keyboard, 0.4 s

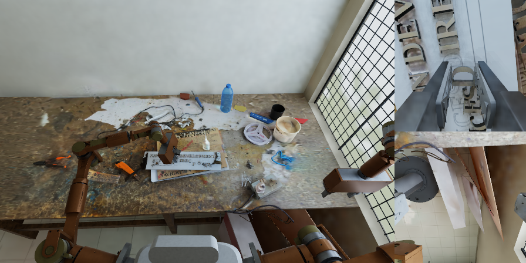R 492 720 281, -2 100 -1, 100 2 -1, 84. L -141 1004 604, 27 96 -9, -19 -3 -98, 16. Camera 1053, -1 78 63, 100 2 0

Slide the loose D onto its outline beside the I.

L> d4 f1 w5 q4 x1
